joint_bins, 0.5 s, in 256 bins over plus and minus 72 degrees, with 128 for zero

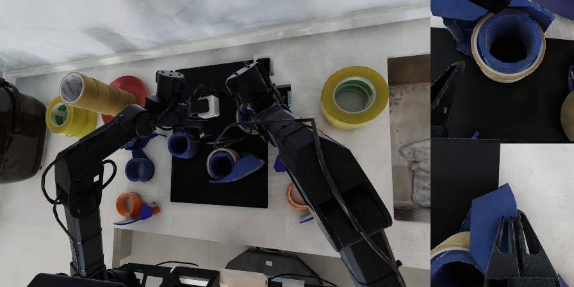R joints 27 125 -88 1 -23 19, 493 -131 67, 58 -1 -81, -3 -100 -1, 3. L joints -30 134 -110 22 -32 53, 422 -28 88, 1 -76 -65, -100 -3 2, 100. Camera 277 -211 719, 12 34 -93, -3 -94 -34

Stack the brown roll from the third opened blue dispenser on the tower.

128 128 128 128 128 128 0 126 136 121 126 130 126 255
